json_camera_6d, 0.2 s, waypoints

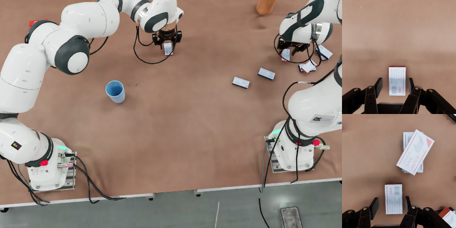R 572 -304 1331, 1 34 94, 99 14 -6, 58. L -18 -340 1350, 1 34 94, 99 -12 3, 59. Camera 1184, -1 -34 -94
{"right": {"position": [0.572, -0.304, 1.331], "rotation": [0.155, -0.930, 0.334, 0.988, 0.143, -0.062], "gripper": 0.058}, "left": {"position": [-0.018, -0.340, 1.350], "rotation": [-0.124, -0.934, 0.336, 0.992, -0.120, 0.033], "gripper": 0.059}}

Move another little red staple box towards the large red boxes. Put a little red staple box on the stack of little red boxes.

{"right": {"position": [0.575, -0.299, 1.338], "rotation": [0.158, -0.930, 0.333, 0.987, 0.145, -0.063], "gripper": 0.058}, "left": {"position": [-0.015, -0.334, 1.356], "rotation": [-0.123, -0.933, 0.338, 0.992, -0.120, 0.032], "gripper": 0.058}}
